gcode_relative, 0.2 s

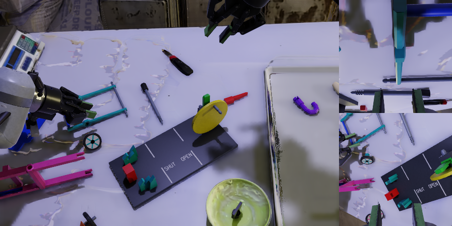R 620 11 347, 2 56 -83, 6 -83 -56, 34. L 616 387 64, 33 -57 -75, 86 50 -1, 31. Camera -8 13 846, 62 13 -78, 9 -99 -9

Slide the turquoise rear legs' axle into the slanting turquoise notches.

T1 G91 G1 X0.0 Y0.0 Z0.0 A0.0 B0.0 C0.0 S34.1
T2 G91 G1 X-0.6 Y0.1 Z-0.1 A0.0 B0.2 C0.0 S30.6
